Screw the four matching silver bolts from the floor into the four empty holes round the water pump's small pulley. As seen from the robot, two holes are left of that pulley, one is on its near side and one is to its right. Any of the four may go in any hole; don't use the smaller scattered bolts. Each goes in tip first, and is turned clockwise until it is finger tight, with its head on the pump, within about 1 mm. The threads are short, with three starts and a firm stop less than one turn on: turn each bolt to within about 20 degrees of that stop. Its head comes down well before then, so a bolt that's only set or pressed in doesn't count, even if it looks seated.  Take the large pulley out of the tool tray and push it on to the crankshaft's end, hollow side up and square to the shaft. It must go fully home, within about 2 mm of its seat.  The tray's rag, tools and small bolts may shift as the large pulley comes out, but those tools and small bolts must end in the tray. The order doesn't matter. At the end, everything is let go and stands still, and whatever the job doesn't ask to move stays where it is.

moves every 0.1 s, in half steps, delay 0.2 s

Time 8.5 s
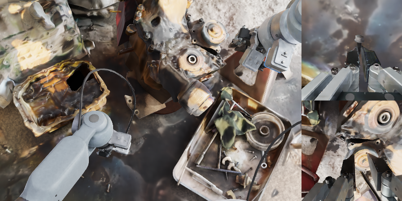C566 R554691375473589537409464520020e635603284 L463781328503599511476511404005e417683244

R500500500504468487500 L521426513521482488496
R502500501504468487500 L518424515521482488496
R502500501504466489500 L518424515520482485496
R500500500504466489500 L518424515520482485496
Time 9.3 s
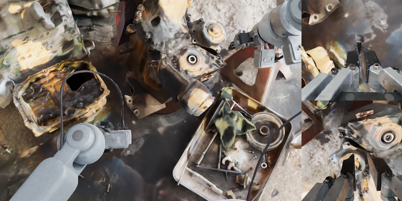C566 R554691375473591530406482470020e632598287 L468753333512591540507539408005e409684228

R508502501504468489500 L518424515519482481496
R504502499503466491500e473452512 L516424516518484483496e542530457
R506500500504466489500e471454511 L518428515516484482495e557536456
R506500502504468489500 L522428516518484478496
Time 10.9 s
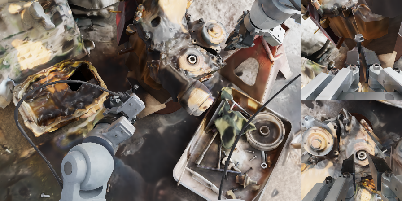C566 R548686373473595515478509403020e607565297 L487700350526549583570550449005e454702207

R425448492506464496500 L561446550514492477495
R419444490506464496500 L570436557514492477495
R416440493506464496500 L575436559514496477495e473496569
R414440493506464496500 L573436558516496478495
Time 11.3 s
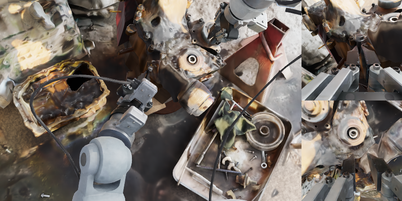C566 R532676371474596511508514401020e597558298 L500688360527534590583539460005e460702213

R430450496506464496500 L558450549515496480496
R445462494506464496500 L551458538514496477496e477492545
R473482499503480499500 L527478521508498488496e480494527
R489494503 L510494508
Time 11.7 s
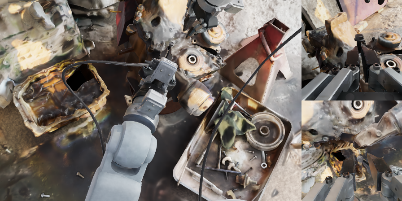C566 R519666369474596508532516407020e589554299 L511677369529520594590528466005e457701223

hold
L500494500
L500494500
L500494500
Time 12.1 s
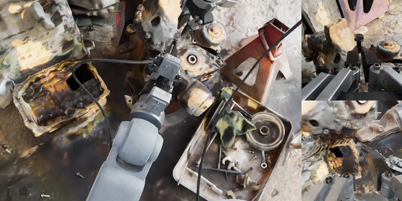C566 R516664369474596507537517409020e587553299 L514676371529518594591527467005e455701226

L500494500
hold
hold
hold
hold
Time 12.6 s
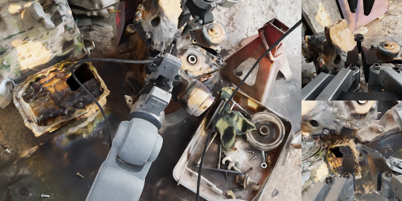C566 R516665369474596507537517409020e586554300 L514676371529517594591527467005e455701226

R497514501496504501500
R495524503493508502500
R498528506494510500500
R498518506496506501500
R497514503
R497512503
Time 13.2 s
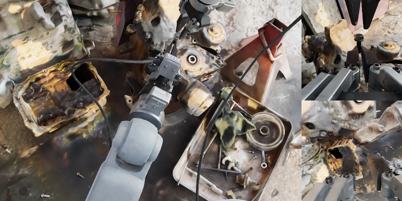C566 R515669369473596504533513406020e585555302 L514676371529517594591527467005e455701226

R496514501
R496514501
R496512499
R496510499
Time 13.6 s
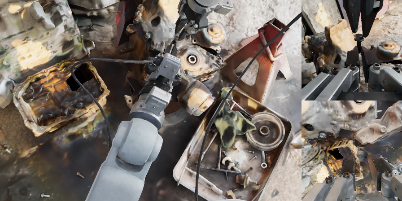C566 R515671370473596504532513406020e585556304 L514676371529517594591527467005e455701226

R496506499
hold
hold
hold
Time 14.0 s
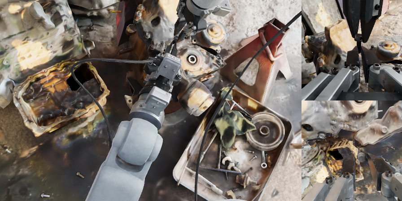C566 R514673370473596504532513406020e584557305 L514676371529517594591527467005e455701226

R500500500500500500480
R501500498500500500480
R500500500502502501488
R500500500500502500488
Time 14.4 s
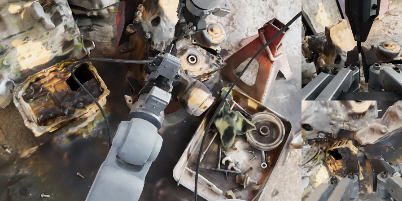C566 R514673370473596504532513406013e584557305 L513676371529517594591527467005e455701226

R502500501500500500488
L502500501500500500515
L502502501500500500515
L502500501500500500512
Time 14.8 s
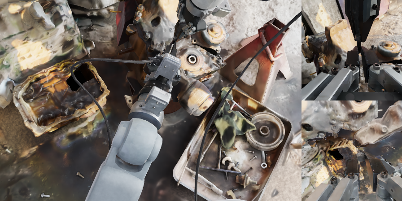C566 R514673370473596504532513406013e584557305 L513676371529517594591527467006e455701226

hold
hold
hold
hold
